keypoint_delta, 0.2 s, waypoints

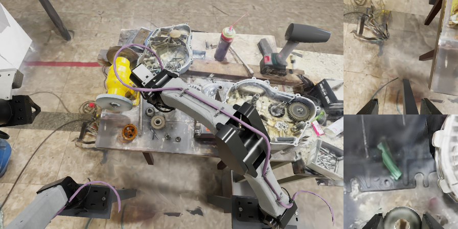R -21 669 316, 10 93 35, 96 1 -29, 28. L -379 473 191, -4 91 40, 100 0 10, 30. Camera 723, 0 93 35, 100 0 0

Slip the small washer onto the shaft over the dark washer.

R506434497520496504466498518 L500500500505500500496500499
